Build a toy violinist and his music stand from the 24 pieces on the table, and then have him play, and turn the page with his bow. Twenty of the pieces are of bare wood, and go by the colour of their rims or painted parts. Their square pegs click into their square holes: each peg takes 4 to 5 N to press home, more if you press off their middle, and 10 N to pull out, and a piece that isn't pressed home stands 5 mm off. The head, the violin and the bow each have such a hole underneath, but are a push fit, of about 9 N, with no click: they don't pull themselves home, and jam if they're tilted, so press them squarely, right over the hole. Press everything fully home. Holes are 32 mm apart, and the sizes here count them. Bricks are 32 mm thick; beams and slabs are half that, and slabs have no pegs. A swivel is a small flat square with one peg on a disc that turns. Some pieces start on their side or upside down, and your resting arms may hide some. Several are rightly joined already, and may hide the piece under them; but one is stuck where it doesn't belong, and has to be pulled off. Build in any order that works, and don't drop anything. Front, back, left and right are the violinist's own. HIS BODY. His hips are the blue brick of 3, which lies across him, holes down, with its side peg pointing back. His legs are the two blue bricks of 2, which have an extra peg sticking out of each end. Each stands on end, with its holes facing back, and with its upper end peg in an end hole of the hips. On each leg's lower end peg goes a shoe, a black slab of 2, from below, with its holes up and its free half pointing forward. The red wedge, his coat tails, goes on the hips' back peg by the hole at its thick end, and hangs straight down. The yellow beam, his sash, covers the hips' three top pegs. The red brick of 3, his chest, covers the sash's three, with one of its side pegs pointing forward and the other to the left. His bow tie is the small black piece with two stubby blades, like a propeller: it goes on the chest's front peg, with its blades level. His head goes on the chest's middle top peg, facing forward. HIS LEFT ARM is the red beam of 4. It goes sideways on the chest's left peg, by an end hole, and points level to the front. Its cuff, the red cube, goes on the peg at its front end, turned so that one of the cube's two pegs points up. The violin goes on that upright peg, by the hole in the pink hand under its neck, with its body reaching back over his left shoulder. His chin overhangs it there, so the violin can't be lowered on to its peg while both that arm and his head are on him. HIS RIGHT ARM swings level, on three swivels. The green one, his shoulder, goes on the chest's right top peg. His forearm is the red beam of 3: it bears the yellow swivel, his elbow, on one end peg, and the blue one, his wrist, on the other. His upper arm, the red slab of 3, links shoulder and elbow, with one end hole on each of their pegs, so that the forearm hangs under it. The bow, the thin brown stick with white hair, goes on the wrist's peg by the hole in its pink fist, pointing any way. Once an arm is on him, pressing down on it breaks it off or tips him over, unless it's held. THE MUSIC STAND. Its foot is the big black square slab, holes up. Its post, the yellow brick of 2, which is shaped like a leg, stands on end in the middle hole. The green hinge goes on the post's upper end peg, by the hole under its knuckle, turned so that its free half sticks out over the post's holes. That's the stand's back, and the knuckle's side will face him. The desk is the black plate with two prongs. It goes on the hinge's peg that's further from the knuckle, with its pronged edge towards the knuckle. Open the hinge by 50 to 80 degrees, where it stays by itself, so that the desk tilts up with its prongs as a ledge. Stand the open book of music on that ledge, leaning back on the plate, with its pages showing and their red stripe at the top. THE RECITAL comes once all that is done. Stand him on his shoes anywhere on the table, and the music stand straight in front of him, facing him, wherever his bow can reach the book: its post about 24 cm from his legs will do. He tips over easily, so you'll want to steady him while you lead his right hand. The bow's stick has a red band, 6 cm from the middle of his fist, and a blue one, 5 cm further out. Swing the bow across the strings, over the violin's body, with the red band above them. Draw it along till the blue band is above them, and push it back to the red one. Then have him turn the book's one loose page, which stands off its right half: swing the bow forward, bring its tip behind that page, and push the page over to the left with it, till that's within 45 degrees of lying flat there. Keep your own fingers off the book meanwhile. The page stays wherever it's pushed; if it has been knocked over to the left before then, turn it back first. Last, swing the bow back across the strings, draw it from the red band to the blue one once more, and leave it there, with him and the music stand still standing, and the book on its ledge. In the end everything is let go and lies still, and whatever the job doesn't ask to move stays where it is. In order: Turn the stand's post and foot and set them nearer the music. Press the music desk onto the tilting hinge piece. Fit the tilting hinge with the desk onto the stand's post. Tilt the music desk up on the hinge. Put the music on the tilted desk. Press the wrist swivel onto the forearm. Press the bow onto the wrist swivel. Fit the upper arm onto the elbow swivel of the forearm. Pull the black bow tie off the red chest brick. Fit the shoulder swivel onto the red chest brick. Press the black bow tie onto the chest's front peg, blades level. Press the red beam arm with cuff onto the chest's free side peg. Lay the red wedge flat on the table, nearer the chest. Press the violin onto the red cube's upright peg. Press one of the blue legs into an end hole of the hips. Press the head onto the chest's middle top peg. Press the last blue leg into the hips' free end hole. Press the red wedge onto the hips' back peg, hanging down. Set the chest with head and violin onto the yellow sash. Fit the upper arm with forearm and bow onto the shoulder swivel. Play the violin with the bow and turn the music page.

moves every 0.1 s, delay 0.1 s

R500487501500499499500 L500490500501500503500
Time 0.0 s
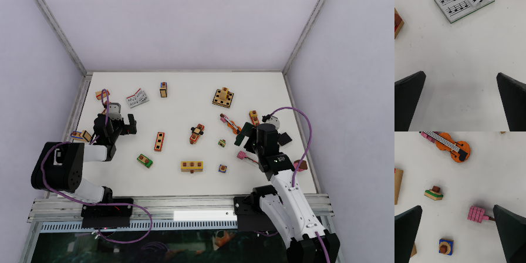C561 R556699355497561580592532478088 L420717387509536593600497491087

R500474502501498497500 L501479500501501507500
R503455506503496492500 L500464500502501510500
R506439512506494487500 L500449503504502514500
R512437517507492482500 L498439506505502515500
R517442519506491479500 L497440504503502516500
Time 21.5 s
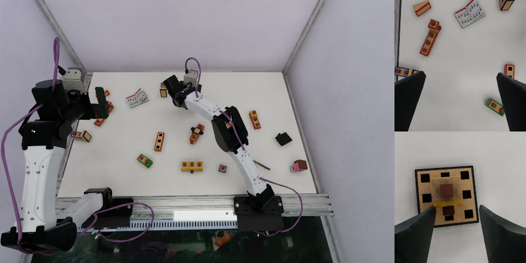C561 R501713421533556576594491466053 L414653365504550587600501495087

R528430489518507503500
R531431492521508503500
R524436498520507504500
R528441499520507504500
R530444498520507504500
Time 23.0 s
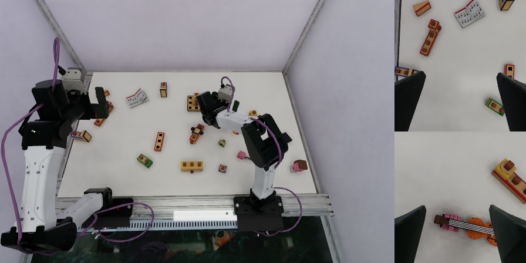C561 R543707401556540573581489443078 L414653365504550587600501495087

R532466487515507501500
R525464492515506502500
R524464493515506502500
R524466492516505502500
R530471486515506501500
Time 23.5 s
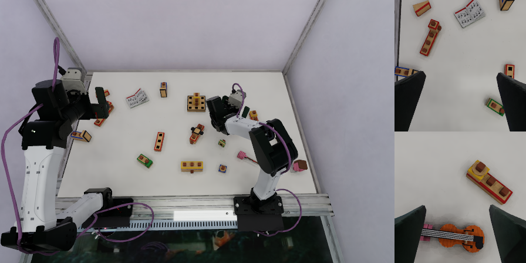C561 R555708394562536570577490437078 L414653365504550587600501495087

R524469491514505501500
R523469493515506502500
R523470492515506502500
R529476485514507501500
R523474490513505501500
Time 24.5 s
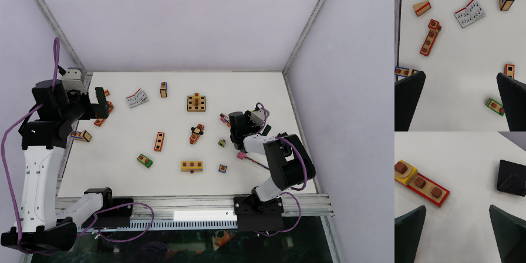C561 R579713376574532560565490425078 L414653365504550587600501495087

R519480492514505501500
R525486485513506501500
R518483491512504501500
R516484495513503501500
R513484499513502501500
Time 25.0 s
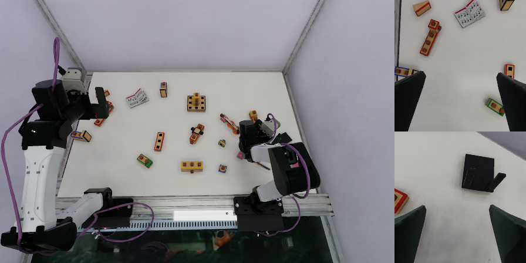C561 R590717366579531553558491419078 L414653365504550587600501495087

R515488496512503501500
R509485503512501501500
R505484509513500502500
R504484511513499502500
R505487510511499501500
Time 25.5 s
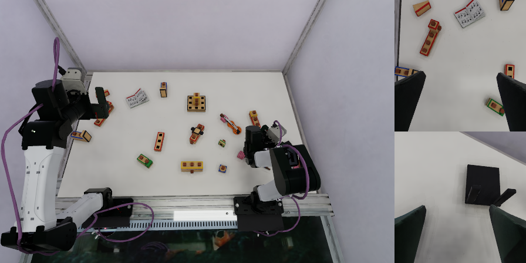C561 R596720360583530548552493415078 L414653365504550587600501495087

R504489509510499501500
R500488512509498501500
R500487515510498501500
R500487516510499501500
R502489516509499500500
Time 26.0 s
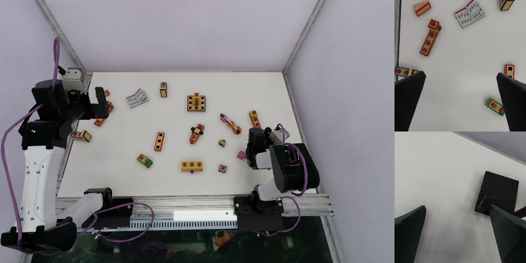C561 R599722358584529546549494413078 L414653365504550587600501495087

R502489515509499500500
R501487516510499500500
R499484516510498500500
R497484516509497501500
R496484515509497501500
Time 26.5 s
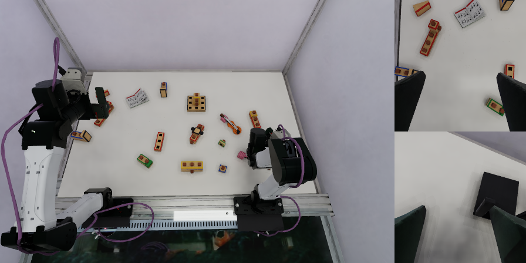C561 R601723358585529544547494412078 L414653365504550587600501495087

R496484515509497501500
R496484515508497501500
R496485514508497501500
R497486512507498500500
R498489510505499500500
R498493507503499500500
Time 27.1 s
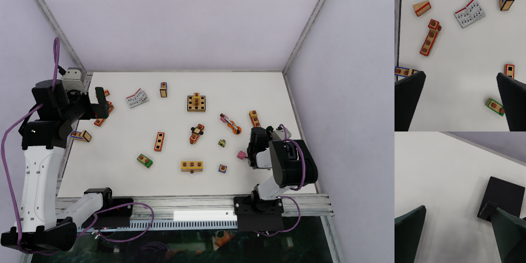C561 R601721360584527546548499413078 L414653365504550587600501495087

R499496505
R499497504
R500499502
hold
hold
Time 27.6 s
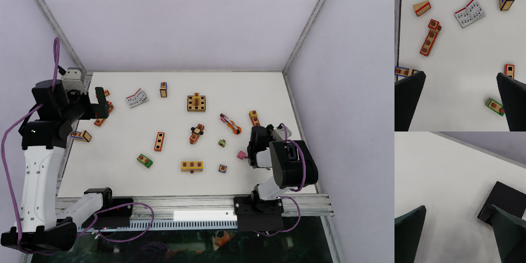C561 R600719362584526547549502413078 L414653365504550587600501495087

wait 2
R496499497
R492497495
R489495493
R488493490
R491493487498501499500
R493494486498501499500
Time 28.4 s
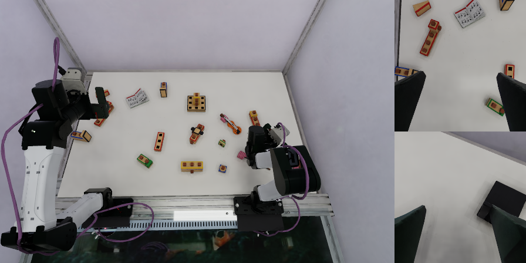C561 R596717362582526551553503415078 L414653365504550587600501495087

R494494486497500499500
R493495486497499498500
R492494487496499498500
R491493488496498498500
R491490488496498498500
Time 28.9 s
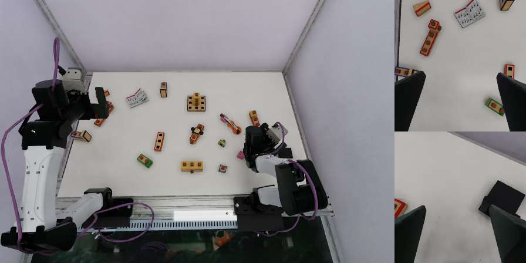C561 R591712361578526557558504418078 L414653365504550587600501495087

R490486491497497498500
R488481494497497498500
R487479495496496497500
R487475495495497497500
R488471494495497497500
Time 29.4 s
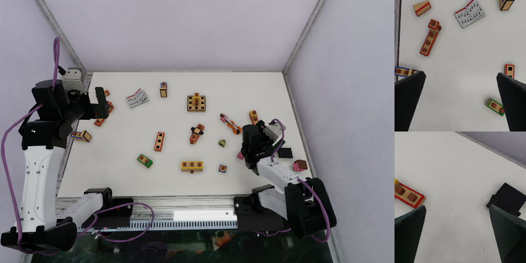C561 R585703362572526564565506424078 L414653365504550587600501495087

R496474491496504498500
R503479489496510499500
R514490485496518499500
R520497481496523499500
R527504477496526498500
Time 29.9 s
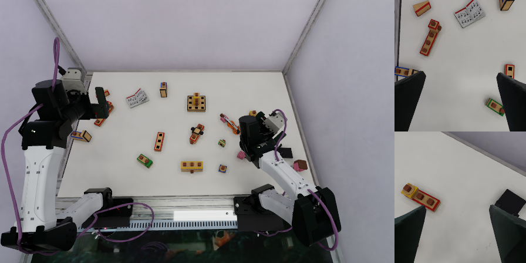C561 R581691363573527563563508423078 L414653365504550587600501495087

R532506474498528497500
R538509471498531496500
R541511470499532495500
R543515469498532495500
R544518467497531494500
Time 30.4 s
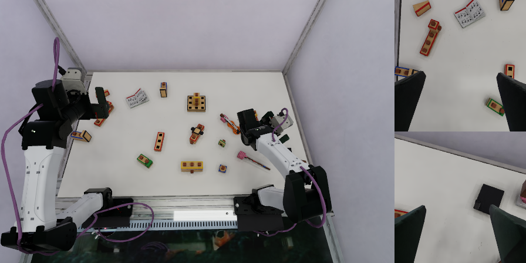C561 R591695359588531536536507407078 L414653365504550587600501495087

R532511473498522494500
R527511477498519494500
R523509480498516494500
R524510482497516494500
R520508484496513493500
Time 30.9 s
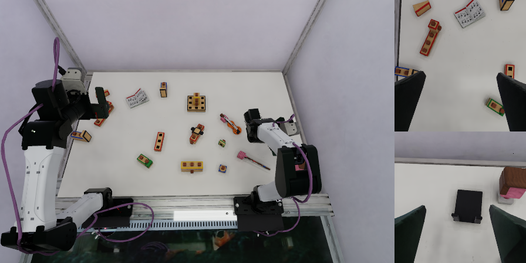C561 R601702353594532510509506401078 L414653365504550587600501495087

R515507486496509494500
R511505489497506494500
R511505489496505494500
R511505489496504494500
R510505490495503494500
